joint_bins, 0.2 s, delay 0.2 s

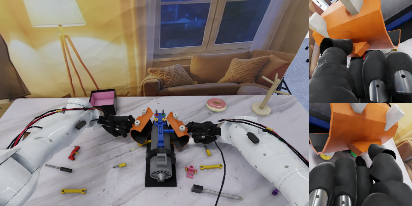R joints -56 -60 48 -56 65 39 8, 569 -142 79, 36 93 3, 1 -3 100, 19, tips -53 -115 189, -42 -143 198, -50 -116 104, -25 -109 113, -14 -106 108. L joints 40 -71 -38 -32 -47 41 -34, 584 82 97, 26 -97 0, -1 0 -100, 8, tips -13 127 204, -5 132 198, -23 116 122, -2 109 119, 11 106 111. Camera 88 -19 703, 71 2 -70, 1 -100 -2

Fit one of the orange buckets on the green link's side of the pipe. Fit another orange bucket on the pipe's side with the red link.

127 131 128 127 128 128 130 61 128 128 128 128 128 128 128 128 128 128 128 128 128 128 128 128 128 128 128 128 128 128 0 128 128 128 128 128 128 128 128 128 128 128 128 128 128 128
